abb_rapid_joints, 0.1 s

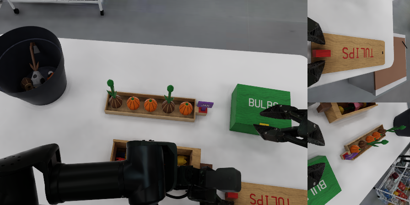R joints 0 -71 6 -112 -39 30 44, 443 -278 166, 36 63 -69, 87 -50 0, 36. L joints -43 12 -82 -98 28 46 -15, 267 -237 17, -2 -70 -71, -100 3 0, 34. Camera 151 -25 831, 43 4 -90, 10 -100 0
T_ROB_R: MoveAbsJ [0.3,-70.8,6.2,-112.4,-39.1,30.2,44.3], vmax, fine, tool0;
T_ROB_R: g_MoveTo 35.9;
T_ROB_L: MoveAbsJ [-42.8,11.8,-82.3,-97.7,27.9,46.1,-15.0], vmax, fine, tool0;
T_ROB_L: g_MoveTo 33.9;

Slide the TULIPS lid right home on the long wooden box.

T_ROB_R: g_MoveTo 36.2;
T_ROB_L: MoveAbsJ [-42.7,11.8,-82.3,-97.6,27.9,46.0,-15.1], vmax, fine, tool0;
T_ROB_L: g_MoveTo 29.5;
